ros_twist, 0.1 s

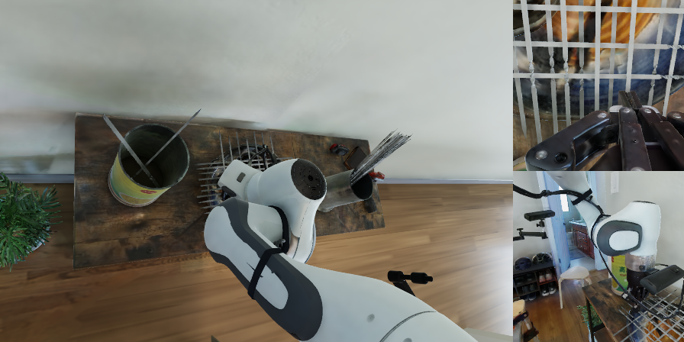R 515 -114 67, -1 0 -100, -100 -9 1, 3. Camera 447 197 769, 20 -51 -84, -12 -86 49

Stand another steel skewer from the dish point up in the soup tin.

twist: {linear: {x: -0.032, y: -0.002, z: 0.174}, angular: {x: 0.09, y: -0.06, z: -0.01}}
gripper: {position: 0.000}
